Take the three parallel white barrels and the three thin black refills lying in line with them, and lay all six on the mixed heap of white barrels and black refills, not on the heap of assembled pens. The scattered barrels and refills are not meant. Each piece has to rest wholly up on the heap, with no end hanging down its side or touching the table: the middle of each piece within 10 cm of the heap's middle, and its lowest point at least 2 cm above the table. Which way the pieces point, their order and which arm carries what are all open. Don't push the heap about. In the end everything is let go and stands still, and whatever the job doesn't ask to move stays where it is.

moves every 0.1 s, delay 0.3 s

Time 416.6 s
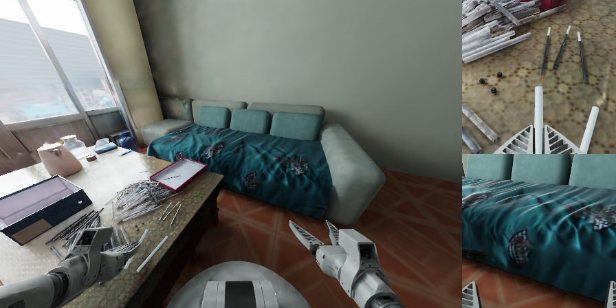C528 R570613327499537593600500501119e551559167 L410633318500573569600499500007e401549180 E500530

L478489531501501503494
L486493520
L486495519500500502494
L481496524500500502494e482493526
L476494531500500503494e479490531
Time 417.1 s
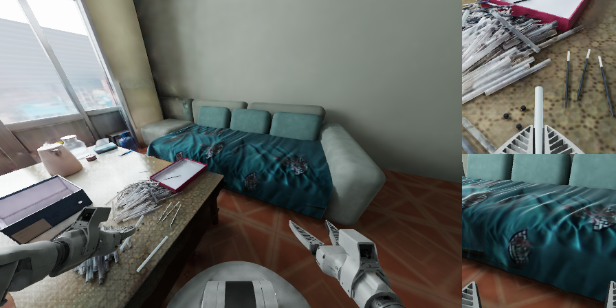C528 R570613327499537593600500501119e551559167 L400626331498572569600503500007e392552192 E500530

L486496520
L486497521500500503494
L482499525
L477496531500500503494
L486496520
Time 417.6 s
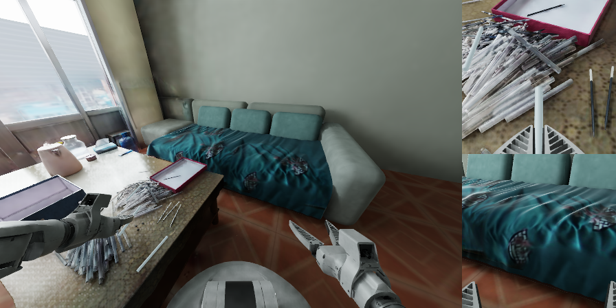C528 R570613327499537593600500501119e551559167 L392624341495573568600507500007e386550203 E500530

L486496520501501502494
L481498525501501503494
L475497531501500504494
L485497521
L484496522
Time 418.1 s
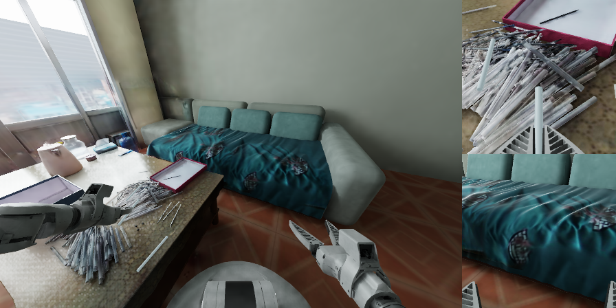C528 R570613327499537593600500501119e551559167 L383624352493573568599510500007e381548214 E500530

L480499526500500502494
L474497532501500504494
L484495522501500503494
L484496522
L480500526500500502494
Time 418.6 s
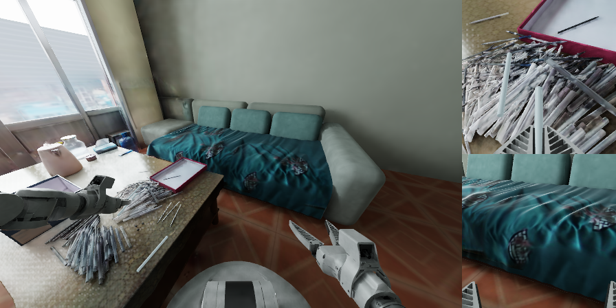C528 R570613327499537593600500501119e551559167 L374624364490573568599514500007e378544225 E500530

L477497530
L476496532
L475498532e501491531
L483495523e501501519
L484487524503500501494
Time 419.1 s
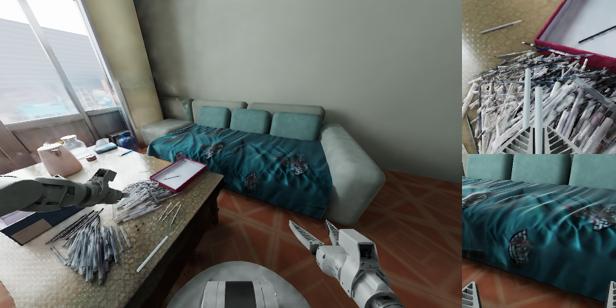C528 R570613327499537593600500501119e551559167 L366626373488573568599516500007e377539236 E500530

L485497521
L484498521e502501518
L486495521e501510514
L490497520
L491501516
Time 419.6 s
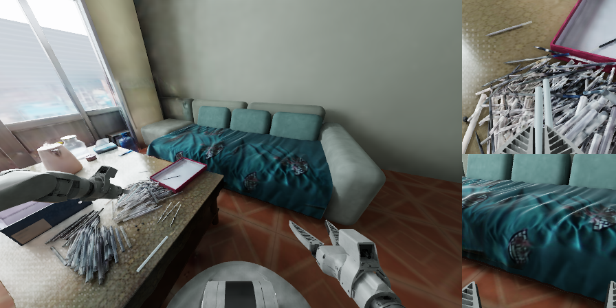C528 R570613327499537593600500501119e551559167 L358629382489573567599516499007e378536247 E500530

L493502512e501518504
L496503508e501522500
L501508502
L500507501
L498506500
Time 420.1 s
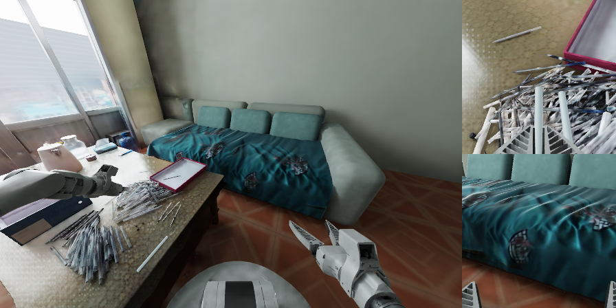C528 R570613327499537593600500501119e551559167 L354631389488572568599517500007e378542252 E500530

L498504500e501513498
L498502500500500501514e501512497
L502504500500500500510
L501501500500500500509
hold
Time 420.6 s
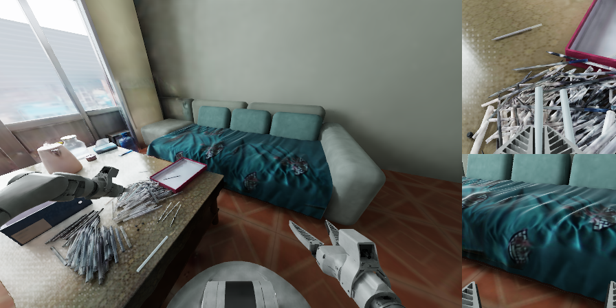C528 R570613327499537593600500501119e551559167 L354634389488572568599517500008e379547252 E500530

hold
hold
L499494499
L499488498
L499483494
L500483490
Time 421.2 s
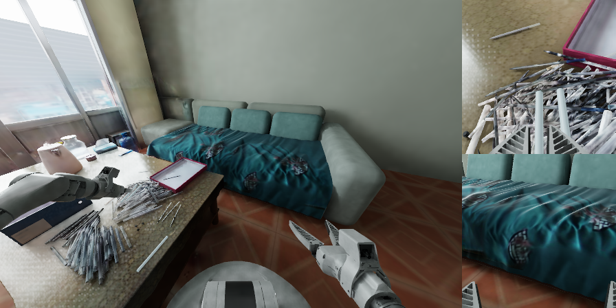C528 R570613327499537593600500501119e551559167 L354633389488572569599517500016e379548251 E500530

L501488486e499504486
L502492483e500508485
L504501488
L503506494
L501504498
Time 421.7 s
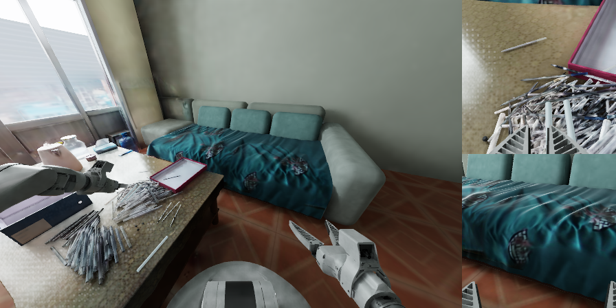C528 R570613327499537593600500501119e551559167 L353622386487571569599517501016e378546247 E500530

L500502499
L500502499
L500502499
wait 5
L511501489500502500500
L521501478500504499500
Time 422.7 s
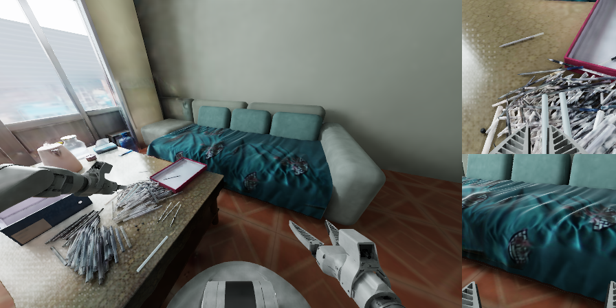C528 R570613327499537593600500501119e551559167 L354624384488572569599517500016e378548243 E500530

L528509469498505498500
L529513467497505498500
L529510468498505498500
L519508479498503498500
L519508479498504498500
L523503477499505498500
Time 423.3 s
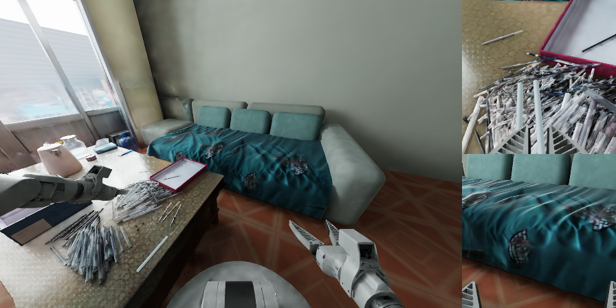C528 R570613327499537593600500501119e551559167 L364622374494571570599515494016e379550234 E500530

L528506471499506498500
L520507478499504498500
L520506478499504498500
L523502476499506498500
L527504472499507497500
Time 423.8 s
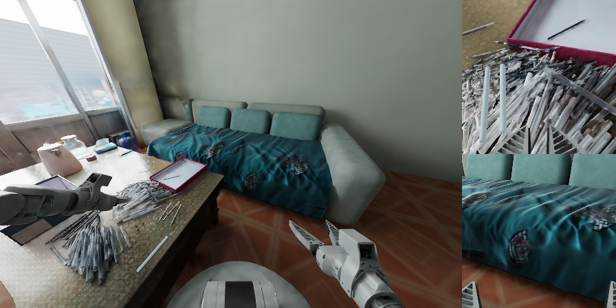C528 R570613327499537593600500501119e551559167 L375625362502573568598511485016e380552223 E500530

L519504480499504498500
L519504480499504498500
L523501477500506498500
L527503472500507497500
L519504480499504498500
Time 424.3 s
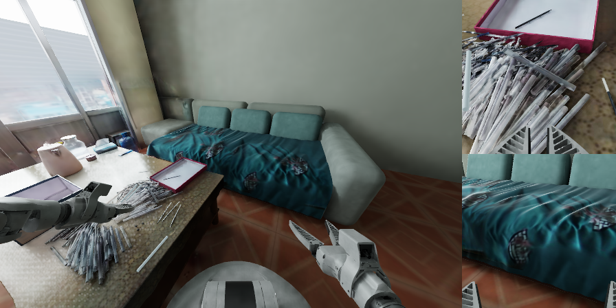C528 R570613327499537593600500501119e551559167 L386625352510573567597508477016e382552213 E500530

L518504480499504498500
L522502477500505498500
L526504472500506498500
L518503480499504499500
L518504481499503499500
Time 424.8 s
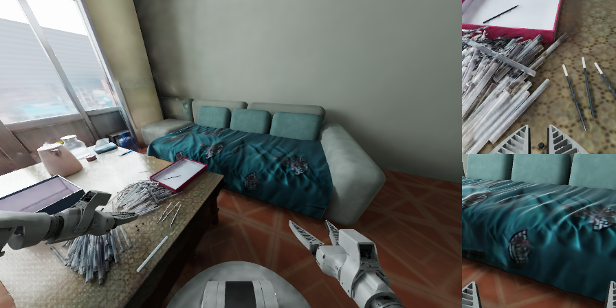C528 R570613327499537593600500501119e551559167 L397627341520573565594504467016e385550204 E500530

L523504477500504498500
L526505473500505498500
L517503481500503499500
L517505481500502499500
L520506479
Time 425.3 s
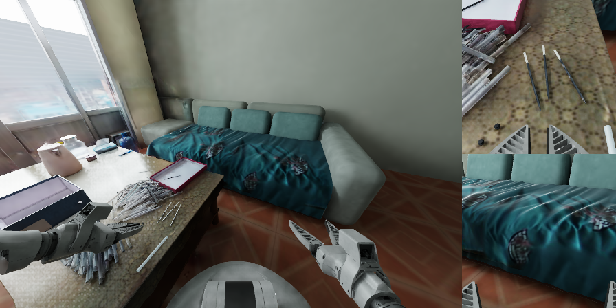C528 R570613327499537593600500501119e551559167 L408629330527573563592501460016e390548195 E500530

L522508478500501499500
L518506482
L509503490
L507504493
L507506493
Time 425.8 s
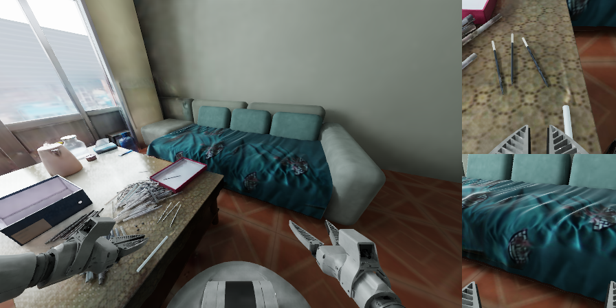C528 R570613327499537593600500501119e551559167 L417632320529573562591500458016e394546187 E500530

L508505493
L506504495
L505503496
L503502497
L503502498
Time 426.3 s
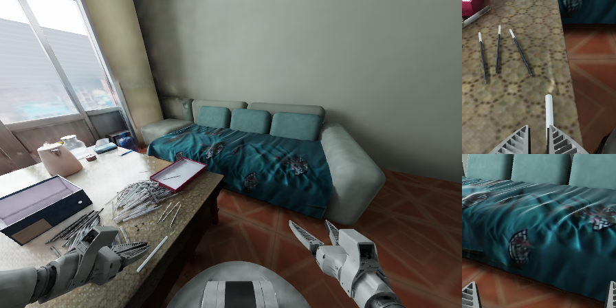C528 R570613327499537593600500501119e551559167 L420635316529573562591500458016e397546183 E500530

L503502498
L503502498
L503502498
L502500499
hold
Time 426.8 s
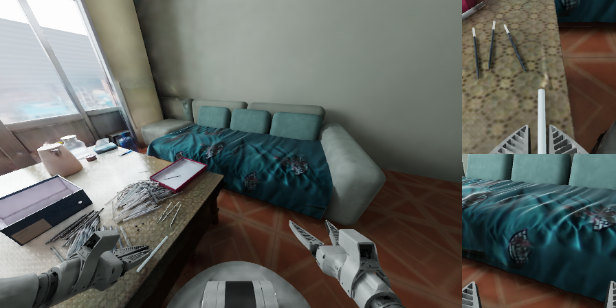C528 R570613327499537593600500501119e551559167 L422637315529573562591500458016e398545182 E500530

hold
hold
L500499502
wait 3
L502503504
L503507507
L502508508
L501509507
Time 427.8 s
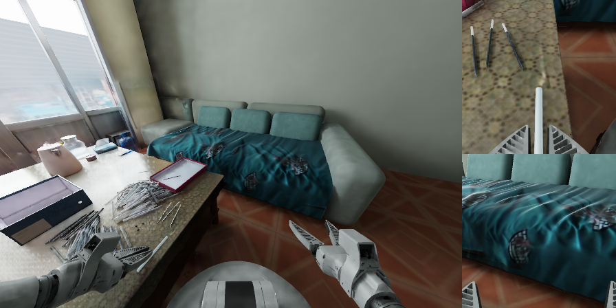C528 R570613327499537593600500501119e551559167 L423638315529573562591500458016e398546182 E500530

L500508505
L499507504
L499505502
L499504502
L499503501
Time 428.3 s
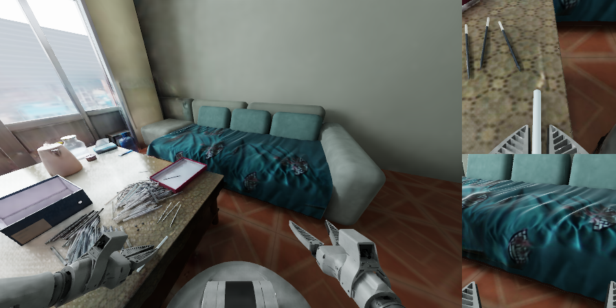C528 R570613327499537593600500501119e551559167 L424642317529573562591500458016e396548185 E500530

L499502501
L499502501
L499502501
L499501501500501500484
L499501501500501500484
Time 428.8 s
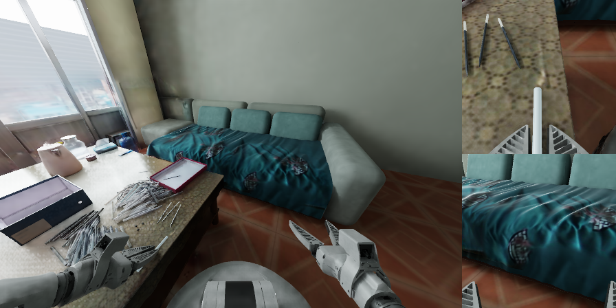C528 R570613327499537593600500501119e551559167 L424643317529573562591500458016e396549186 E500530

L499500500499500500494
L499500500499500500494
L501500500500500500494
L501492500
L500483500
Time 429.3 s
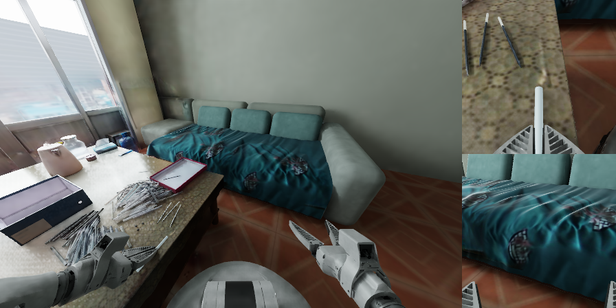C528 R570613327499537593600500501119e551559167 L424643318529573562591500458007e396549186 E500530

L502477498
L503475497
L503485497
L503496497
L502500498
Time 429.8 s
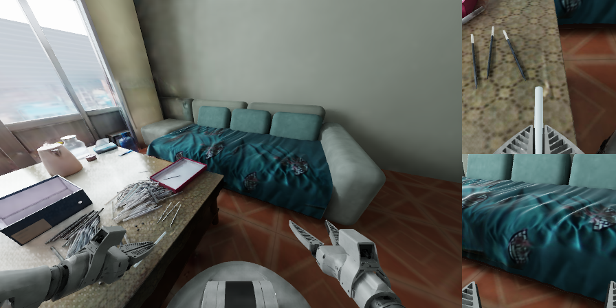C528 R570613327499537593600500501119e551559167 L423634319528572563591501458007e396547185 E500530

L502501498
L501501498
L501500498
hold
hold
hold
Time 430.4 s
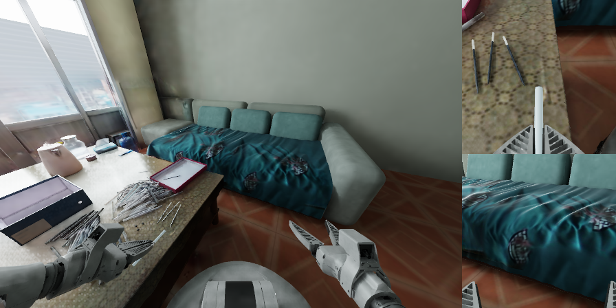C528 R570613327499537593600500501119e551559167 L424633318529573562591500458007e396547185 E500530

hold
L492492509499498500494
L483483519499496500494
L477483528500495500494
L475487530500495501494
L473489531500495501494
L483492521501497501494
L482493521501496501494
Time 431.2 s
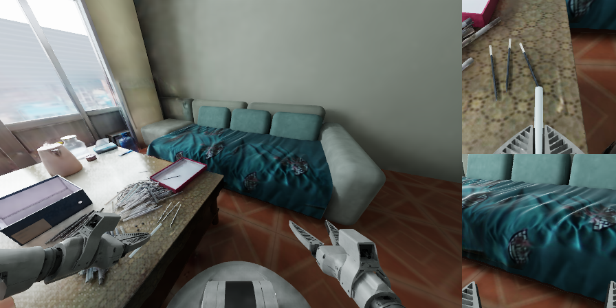C528 R570613327499537593600500501119e551559167 L417628325526574562593498463007e393550191 E500530

L477495525500494501494
L473493531499493501494
L483494521500496500494e489496520
L482494522501496501494e489491519
L477497525499494501494
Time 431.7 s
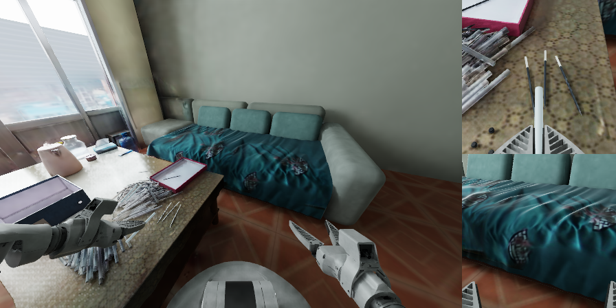C528 R570613327499537593600500501119e551559167 L406626336520575563596499472007e388554201 E500530

L473496530499493501494
L481494522500496501494
L481494521501496501494e491488518
L478497525500494501494e490484523
L472498529499493501494
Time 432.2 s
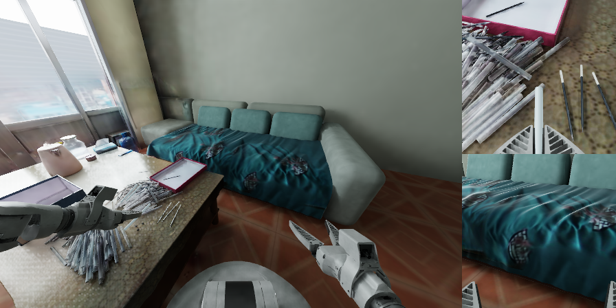C528 R570613327499537593600500501119e551559167 L397624347514576564598499480007e383552212 E500530

L482495521500496501494
L481493522500496501494
L478498525499495501494e494483525
L471495531500494501494e494479529
L481495521501496501494
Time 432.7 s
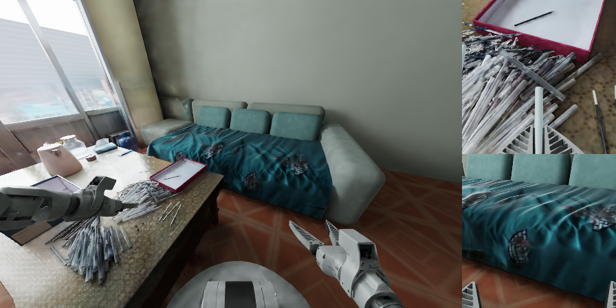C528 R570613327499537593600500501119e551559167 L389624356509577564599498488007e380548221 E500530

L481494521501497501494
L477497526500496501494
L474494530500495501494
L472492532501497502494
L471492533502498502494
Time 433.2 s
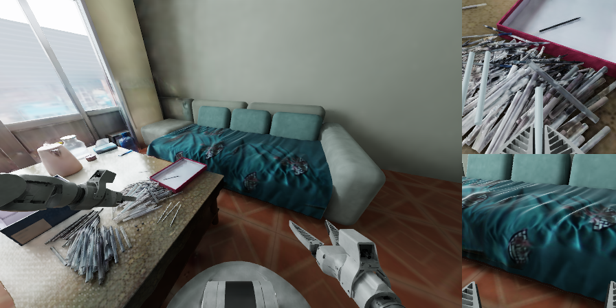C528 R570613327499537593600500501119e551559167 L378625366504578562600498496007e378541233 E500530

L479491524e501497519
L482490521e501503516
L483492523
L480490525
L481487525503499501494
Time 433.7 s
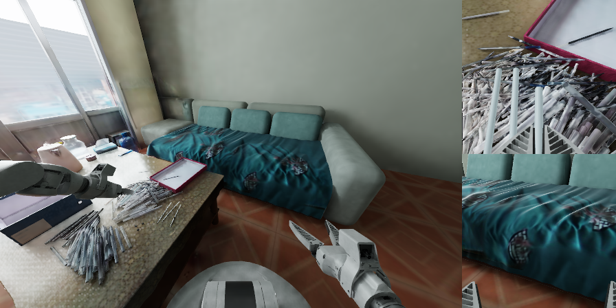C528 R570613327499537593600500501119e551559167 L369626376501579562600499499007e378535245 E500530

L482489523e501512515
L482487525504500501494e500522513
L491499520
L491502517
L492503513
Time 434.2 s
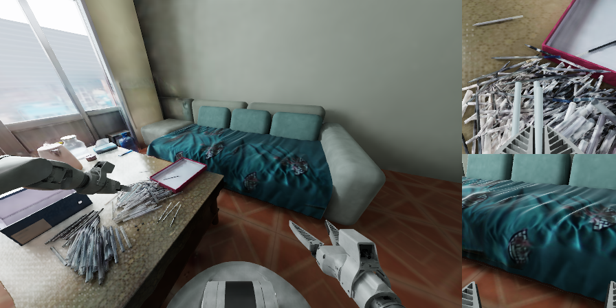C528 R570613327499537593600500501119e551559167 L360628384501578562600500499007e379536254 E500530

L494502510e502516506
L496504505e502517502
L501508501
L499507500
L497505499
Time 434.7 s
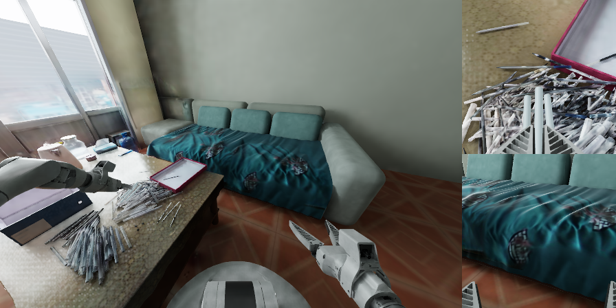C528 R570613327499537593600500501119e551559167 L358630389501577564600500499007e379542258 E500530

L497502500500499500514
L497501500500499500510e501505501
L496500501500500501509
L498500500
L497499500
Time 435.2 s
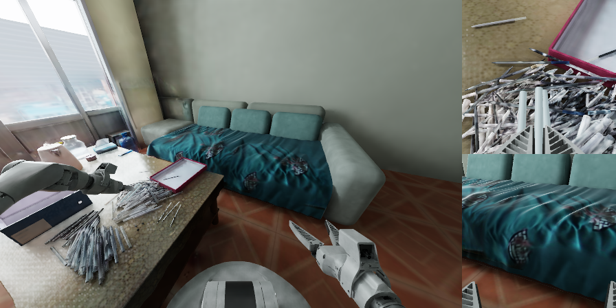C528 R570613327499537593600500501119e551559167 L358632389501577564600499499016e379545258 E500530

L496499501
L497494500
L498489499
L500481495
L501479490
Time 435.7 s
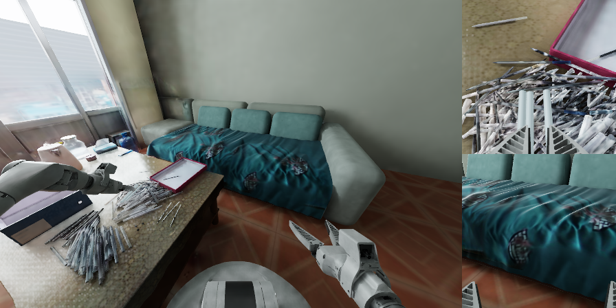C528 R570613327499537593600500501119e551559167 L358632389501577563600499499016e379545257 E500530

L500484486e498500488
L500491484e498504487
L504502488
L503506493
L502503498
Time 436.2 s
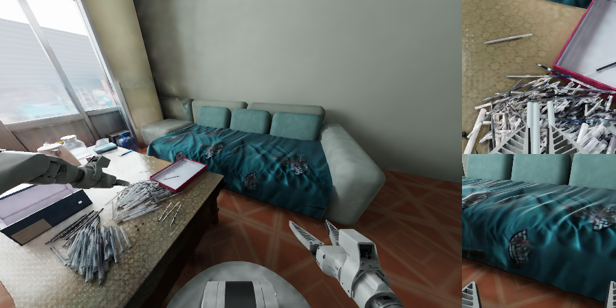C528 R570613327499537593600500501119e551559167 L357621386501576565600500499016e379543254 E500530

L501502499
L501501499
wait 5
L514501500497501500500
L528503499493503501500
L537498501492504502500
L536492503492504502500
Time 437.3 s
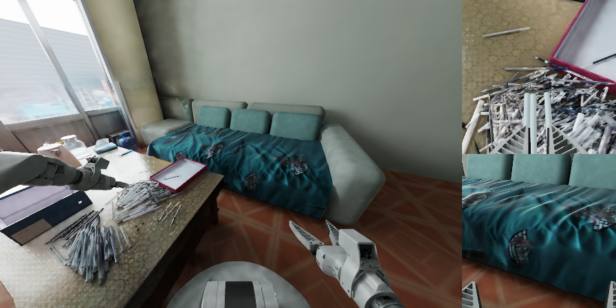C528 R570613327499537593600500501119e551559167 L359624383501579561600500498016e379543254 E500530

L534491502492505501500
L530489503493505501500
L522489504495504502500
L519489504496503501500
L511488503497502501500
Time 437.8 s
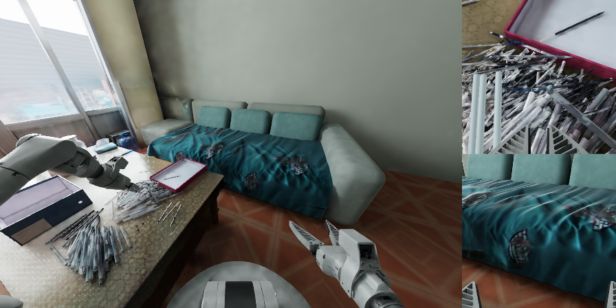C528 R570613327499537593600500501119e551559167 L376627380503589546599502490016e380541264 E500530

L507486505498501502500
L507488504498501502500
L507487505499501501500
L507488505499501501500
L508492502497501501500
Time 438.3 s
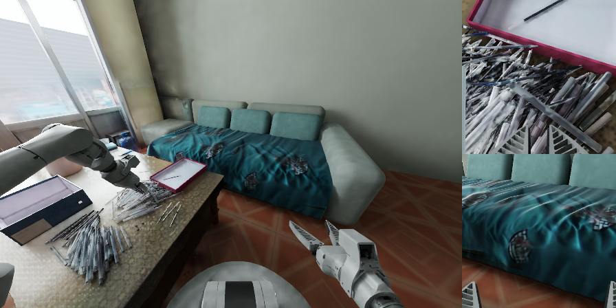C528 R570613327499537593600500501119e551559167 L385627378503593537599502485016e381532272 E500530

L508490504498501500500
L508485508499501500500
L511491503498502501500
L511488506499502501500
L511490504498502500500
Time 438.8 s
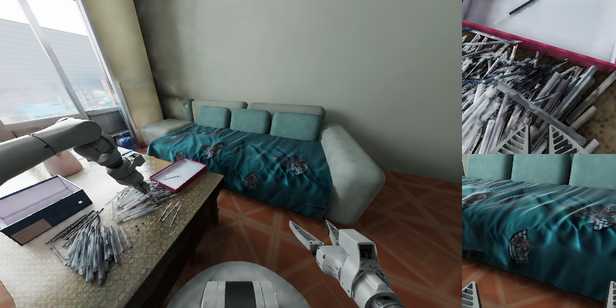C528 R570613327499537593600500501119e551559167 L389628376503596529598502482016e383525277 E500530

L512492503497502500500
L515489504497502500500
L516489503497502501500
L516489503497503501500
L518490502496503501500
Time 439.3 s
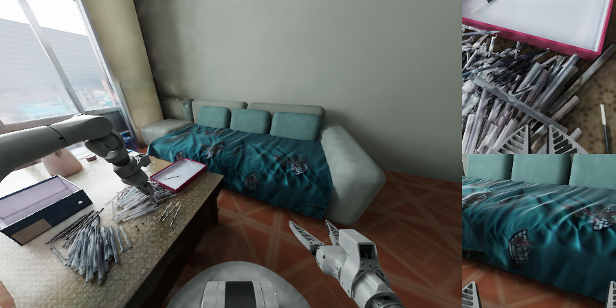C528 R570613327499537593600500501119e551559167 L395628374503598521597502478016e387518284 E500530

L522492499495503501500
L523491499495504502500
L527492495493505502500
L531492492492505502500
L534491492493505501500
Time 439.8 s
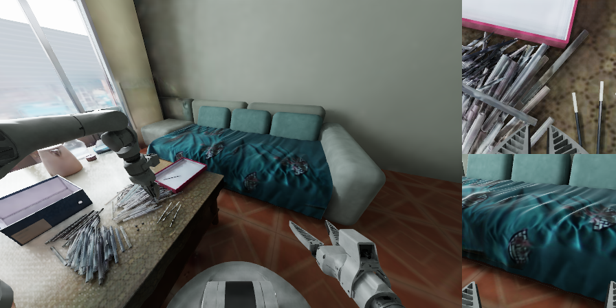C528 R570613327499537593600500501119e551559167 L403628370502599511596501473016e394510293 E500530

L533493490493505502500
L524495492495503502500
L515496498500500501500
L509500499503496500500
L508503498506494499500e493486489
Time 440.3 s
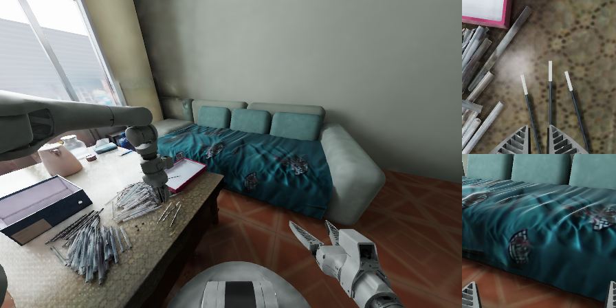C528 R570613327499537593600500501119e551559167 L419627363499600495594499465016e406501302 E500530

L509503498507492498500e491484485
L514499504510490498500
L513502501510489498500
L512508497510488497500
L512509498510488497500
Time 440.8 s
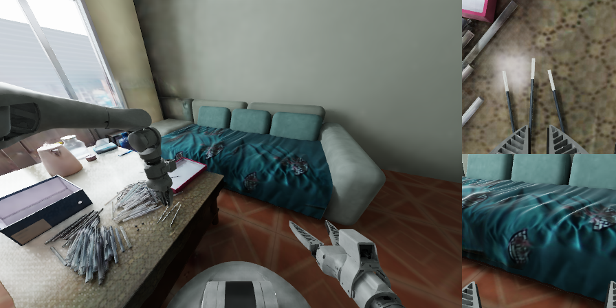C528 R570613327499537593600500501119e551559167 L423629360500600501596500474016e405497300 E500530

L508506498506491498500
L505505500503495498500
L502507500502497499500
L501509499
L500508499501498500500
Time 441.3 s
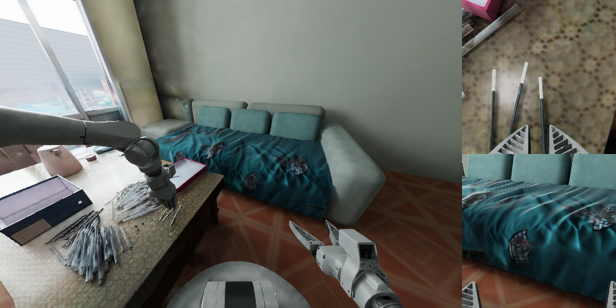C528 R570613327499537593600500501119e551559167 L429633358502599515600500490016e396499291 E500530

L499507500
L499507500
L499506500501499500500
L500506499
L500505499501498500500
